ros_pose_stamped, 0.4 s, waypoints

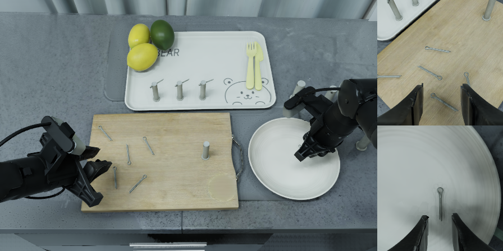R 350 -243 42, 9 5 -99, 65 -76 2, 20. L 267 187 131, 52 -49 -70, -72 -70 -4, 31. Camera 5 11 705, 51 2 -86, 3 -100 -1
right_pose: {position: {x: 0.3498, y: -0.2435, z: 0.0421}, orientation: {x: -0.936, y: -0.348, z: -0.049, w: 0.008}}
right_gripper: {position: 0.0202}
left_pose: {position: {x: 0.2668, y: 0.1868, z: 0.1311}, orientation: {x: 0.847, y: -0.366, z: 0.362, w: 0.130}}
left_gripper: {position: 0.0306}

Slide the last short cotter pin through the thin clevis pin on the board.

right_pose: {position: {x: 0.3459, y: -0.2473, z: 0.0457}, orientation: {x: -0.935, y: -0.351, z: -0.046, w: -0.002}}
right_gripper: {position: 0.0197}
left_pose: {position: {x: 0.2764, y: 0.1804, z: 0.1379}, orientation: {x: 0.846, y: -0.342, z: 0.380, w: 0.153}}
left_gripper: {position: 0.0318}
